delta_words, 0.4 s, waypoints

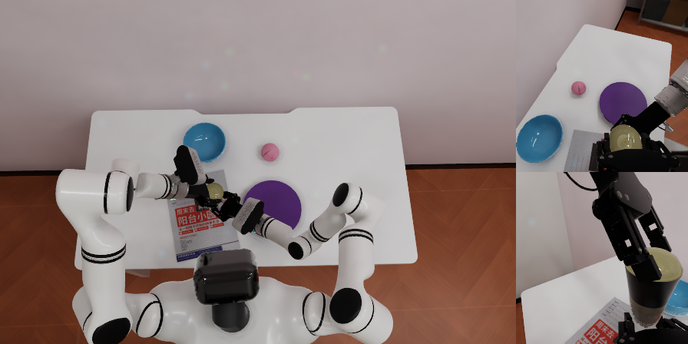R -115 1218 313, -74 47 48, 54 0 84, 35. L -116 1110 312, 48 86 18, 36 0 -93, 56. Camera 1392, 1 95 32, 100 -1 0

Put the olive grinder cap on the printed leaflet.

R left 1 up 1 tipaway 0 close 35 L left 1 up 1 near 1 ccw 25 close 41
